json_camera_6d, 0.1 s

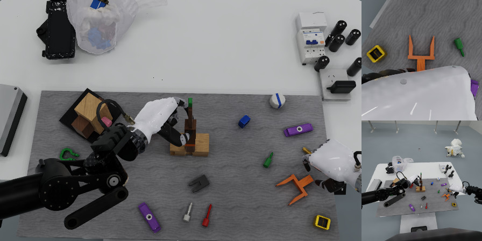R 325 137 900, -35 51 79, -52 -81 29, 26, tips -56 114 185, -63 165 204, -63 120 151, -83 124 141, -103 129 132. L 23 10 828, 85 22 47, 4 -93 37, 26, tips 36 114 188, 39 177 198, 43 127 147, 64 131 139, 85 135 132. Camera 977, 0 -36 -93
{"right": {"position": [0.325, 0.137, 0.900], "rotation": [-0.781, 0.306, -0.544, -0.517, -0.806, 0.289], "gripper": 0.026, "thumb": [-0.056, 0.114, 0.185], "index": [-0.063, 0.165, 0.204], "middle": [-0.063, 0.120, 0.151], "ring": [-0.083, 0.124, 0.141], "little": [-0.103, 0.129, 0.132]}, "left": {"position": [0.023, 0.010, 0.828], "rotation": [-0.520, 0.298, 0.800, 0.039, -0.928, 0.371], "gripper": 0.026, "thumb": [0.036, 0.114, 0.188], "index": [0.039, 0.177, 0.198], "middle": [0.043, 0.127, 0.147], "ring": [0.064, 0.131, 0.139], "little": [0.085, 0.135, 0.132]}}

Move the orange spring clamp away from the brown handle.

{"right": {"position": [0.329, 0.136, 0.908], "rotation": [-0.743, 0.213, -0.635, -0.493, -0.816, 0.303], "gripper": 0.031, "thumb": [-0.056, 0.114, 0.185], "index": [-0.063, 0.165, 0.203], "middle": [-0.063, 0.120, 0.151], "ring": [-0.083, 0.124, 0.141], "little": [-0.103, 0.129, 0.132]}, "left": {"position": [0.023, 0.010, 0.827], "rotation": [-0.520, 0.299, 0.800, 0.038, -0.928, 0.371], "gripper": 0.000, "thumb": [0.036, 0.114, 0.188], "index": [0.039, 0.176, 0.198], "middle": [0.043, 0.127, 0.147], "ring": [0.064, 0.131, 0.139], "little": [0.085, 0.135, 0.132]}}
